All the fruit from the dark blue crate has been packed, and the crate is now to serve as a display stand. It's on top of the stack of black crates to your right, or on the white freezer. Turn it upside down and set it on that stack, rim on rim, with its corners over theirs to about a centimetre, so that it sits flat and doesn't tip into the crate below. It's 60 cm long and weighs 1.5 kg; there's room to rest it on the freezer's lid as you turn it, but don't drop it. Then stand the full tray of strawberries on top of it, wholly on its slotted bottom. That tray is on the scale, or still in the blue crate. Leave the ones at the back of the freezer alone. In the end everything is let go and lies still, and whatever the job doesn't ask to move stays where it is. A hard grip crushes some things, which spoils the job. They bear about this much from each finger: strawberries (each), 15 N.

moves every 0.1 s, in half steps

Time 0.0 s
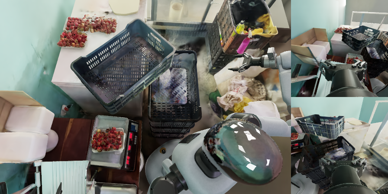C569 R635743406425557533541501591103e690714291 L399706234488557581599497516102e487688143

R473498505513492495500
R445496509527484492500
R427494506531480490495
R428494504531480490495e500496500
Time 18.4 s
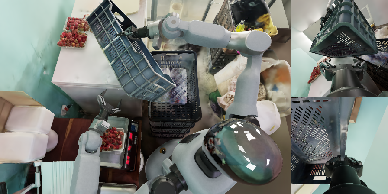C569 R463682406411541519456412481013e618655368 L459728347528522593572559465102e439690186

R557454517498514511490 L540522548510506507500
R560448512499514513490 L542520549510506507500
R558444507499514513490 L542522546509508505500e476486565
R559438500502514513490 L542522546512508505500e476484570
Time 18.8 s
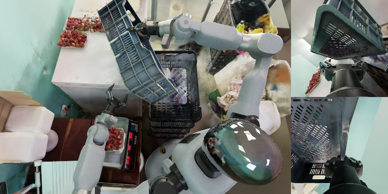C569 R475677410411536528460409489012e630657366 L468731357532516594568565466102e434690198

R561434493502514513490 L539524547513506507500
R559432489502514513490 L542526546512506505500
R557434482502512513490 L543526545513506504500
R559436478505512513490e554516482 L540526545514506505500
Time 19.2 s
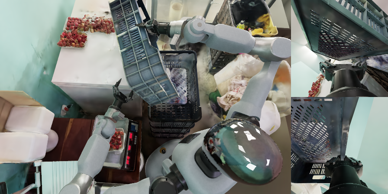C569 R486670410413532537464407495012e640658363 L476734365535508593564571470102e431690210

R559436478506512511490 L540530542514508505500e491498587
R558436475506512511490 L540528542516508504500e495496594
R560436473505510510490 L539528544517508505500
R553442472506508508490 L534526540516506504500
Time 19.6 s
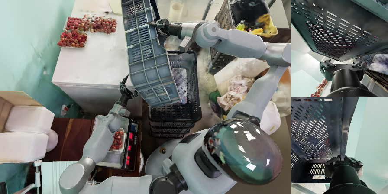C569 R500663407416527546469405500012e651662358 L486739375541497591560577476102e430692230

R553442472507508510490 L534528540519506503500
R557442471507510510490 L537520545523506505500e515516598
R541448476507508507490 L527518536517506502500e515498587
R533452476507504507490 L522516529514506502500
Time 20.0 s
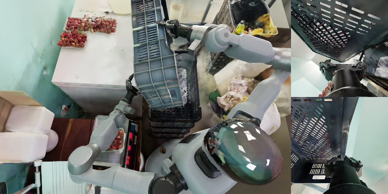C569 R510658403418525552472404502012e658665354 L494742382545485588558580484102e432695247

R533456476507504507490 L515510530517504502500
R536456482507506507490 L525510529516504501500e523514567
R523460486509504505490 L512504522511502502500e521494557
R518462487507502504490 L509504517509504502500
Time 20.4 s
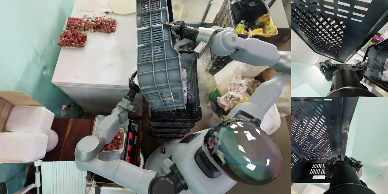C569 R516655400420523555474403503012e662667352 L498743386548476585557582491102e436698258

R518464489507502504490 L505500515510502501500
R517464491507502504490 L508502515511502500500e520500543
R512464492509502505490 L508498512508502500500e520490546
R511466494507502504490 L506502511506502503500
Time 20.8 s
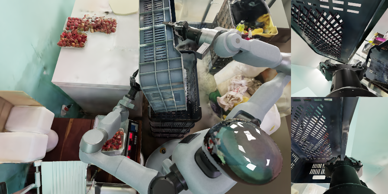C569 R518654398421523556475403504012e663668351 L500743389549471582557582495102e440698265

R511468494509502502490 L502498510506500500500
R512466492509502502490 L506500508507502498500e518496533
R511466494509500505490 L509500508507502498500e521492539
R507468495509500505490 L505502507
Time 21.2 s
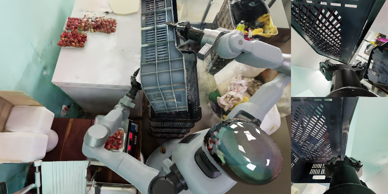C569 R520653397421523557475403504012e664668350 L502743390550467580557582498102e442698270

R503470497507500504490 L496502504
R500470497509500502490 L496500502
R501470499509500502490
R501470499509500502490
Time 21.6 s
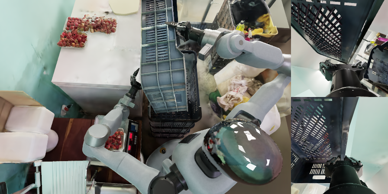C569 R521653397421522557475403504012e665669350 L501743391550467580557582499102e443698271

R500472500507500504490
R499478499506500503490
R500488500
R500492500
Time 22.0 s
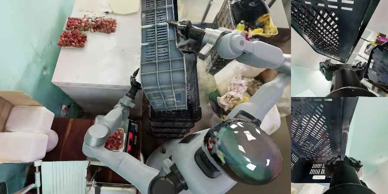C569 R521650397421520558477403501012e664668350 L501743391550467580557582499102e443698271

R500496500
hold
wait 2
L527496512
L556492522499498499500
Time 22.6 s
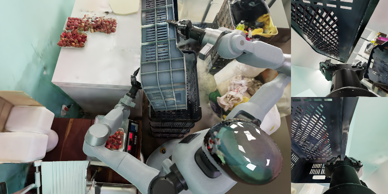C569 R521650397421520558477403501012e664668350 L503743392549467581557582499102e444697272

L556492516
L550486513499498499500e521480533
L539486517e523476534
L550486511
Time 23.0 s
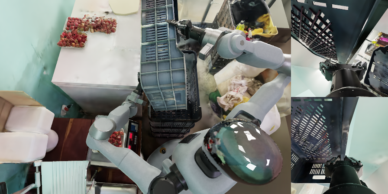C569 R521650397421520558477403501012e664668350 L513740396547467582558582499102e448694278

L524478506
L512462505499498499500
L504454504
L500456500e497464497
